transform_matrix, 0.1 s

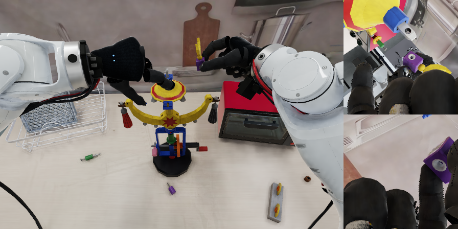R 515 -81 444, 13 97 -18, -96 17 22, 14, tips 2 -142 190, 5 -167 184, -4 -127 90, 6 -125 86, 10 -127 69. L 437 41 421, 24 -28 -93, 37 -86 35, 47, tips -39 129 192, -30 183 187, -11 134 94, -1 132 80, 10 126 67. Camera 95 -10 697, 69 2 -72, 0 -100 -3
right matrix: -0.242 -0.961 0.134 0.515 -0.149 0.173 0.974 -0.081 -0.959 0.216 -0.185 0.444; gripper: 0.014; thumb: 0.002 -0.142 0.190; index: 0.005 -0.167 0.184; middle: -0.004 -0.127 0.090; ring: 0.006 -0.125 0.086; little: 0.010 -0.127 0.069
left matrix: 0.897 0.374 0.235 0.437 0.431 -0.858 -0.281 0.041 0.097 0.353 -0.931 0.421; gripper: 0.047; thumb: -0.039 0.129 0.192; index: -0.030 0.183 0.187; middle: -0.011 0.134 0.094; ring: -0.001 0.132 0.080; little: 0.010 0.126 0.067

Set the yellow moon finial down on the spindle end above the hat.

right matrix: -0.177 -0.979 0.101 0.510 -0.083 0.117 0.990 -0.052 -0.981 0.167 -0.102 0.456; gripper: 0.000; thumb: 0.001 -0.142 0.190
left matrix: 0.896 0.351 0.273 0.432 0.423 -0.861 -0.282 0.040 0.137 0.368 -0.920 0.417; gripper: 0.049; ring: -0.001 0.132 0.079
